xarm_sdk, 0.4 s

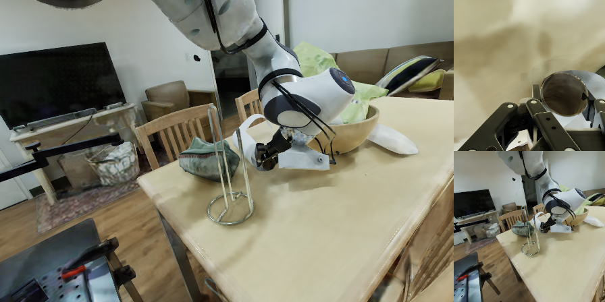R 683 52 41, -1 66 -75, -85 39 35, 44. Camera 237 -379 396, 52 74 -43, 76 -63 -16
arm.set_servo_cartesian([683.1, 51.9, 40.9, 155.1, 33.9, -128.8])
arm.set_gripper_position(423)

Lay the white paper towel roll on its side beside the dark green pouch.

arm.set_servo_cartesian([693.2, 59.5, 31.2, 154.9, 35.2, -129.1])
arm.set_gripper_position(38)
